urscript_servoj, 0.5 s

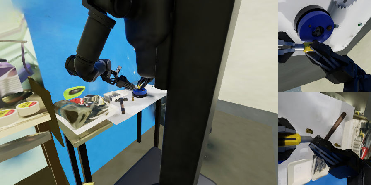R joints 41 -46 -2 -121 11 -7 49, 219 -186 97, 20 70 -68, 97 -3 26, 26. L joints -31 16 -58 -93 31 65 -55, 235 -113 99, -52 -69 -50, -71 2 71, 7. Camera -402 537 393, 62 -70 -35, -75 -66 0
servoj([0.7108, -0.7971, -0.0392, -2.1205, 0.1983, -0.1210, 0.8532]) # right
rq_move(193) # right
servoj([-0.5497, 0.2855, -1.0119, -1.6199, 0.5336, 1.1281, -0.9606]) # left
rq_move(238) # left

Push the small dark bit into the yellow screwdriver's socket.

servoj([0.7108, -0.7971, -0.0392, -2.1234, 0.1969, -0.1240, 0.8529]) # right
rq_move(255) # right
servoj([-0.5567, 0.3635, -0.9800, -1.7169, 0.5680, 1.1719, -0.9759]) # left
rq_move(173) # left
